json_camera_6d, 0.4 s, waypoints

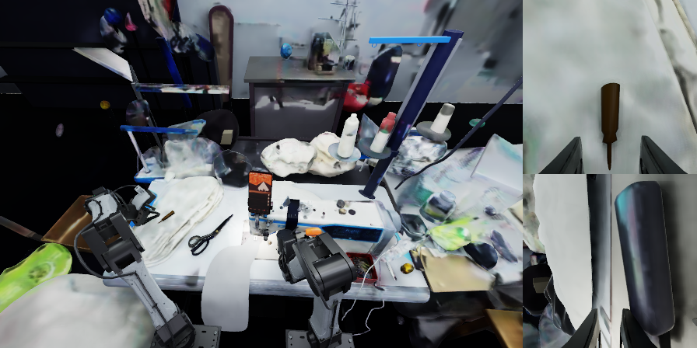R 99 236 957, 3 -34 94, 0 94 34, 15. L -445 158 950, 49 13 86, 73 48 -48, 36. Camera 882, 0 -70 -71
{"right": {"position": [0.099, 0.236, 0.957], "rotation": [1.000, 0.010, -0.027, 0.000, 0.941, 0.337], "gripper": 0.015}, "left": {"position": [-0.445, 0.158, 0.950], "rotation": [0.477, -0.867, -0.141, 0.731, 0.481, -0.484], "gripper": 0.036}}

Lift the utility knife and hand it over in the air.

{"right": {"position": [0.100, 0.247, 0.961], "rotation": [1.000, -0.011, -0.028, 0.019, 0.954, 0.298], "gripper": 0.016}, "left": {"position": [-0.445, 0.158, 0.951], "rotation": [0.475, -0.869, -0.138, 0.732, 0.477, -0.487], "gripper": 0.037}}
